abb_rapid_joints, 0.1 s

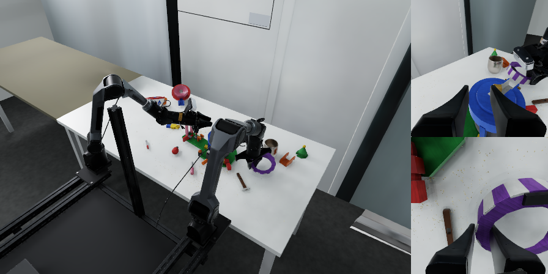R joints 2 114 -74 1 52 -50, 386 -287 59, 7 -2 -100, 76 -64 7, 19. L joints -35 108 -54 17 -39 -9, 404 -31 179, 68 -68 -26, -71 -71 -1, 29. Camera -458 -636 948, 63 45 -63, 59 -81 1
T_ROB_R: MoveAbsJ [1.7,114.4,-74.4,1.2,52.1,-50.1], vmax, fine, tool0;
T_ROB_R: g_MoveTo 18.6;
T_ROB_L: MoveAbsJ [-34.8,107.8,-53.8,16.9,-38.9,-8.6], vmax, fine, tool0;
T_ROB_L: g_MoveTo 29.2;

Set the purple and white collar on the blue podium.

T_ROB_R: MoveAbsJ [2.0,110.4,-76.4,-1.5,50.5,-43.8], vmax, fine, tool0;
T_ROB_R: g_MoveTo 5.1;
T_ROB_L: MoveAbsJ [-33.0,103.7,-56.6,9.6,-29.2,-6.9], vmax, fine, tool0;
T_ROB_L: g_MoveTo 28.7;
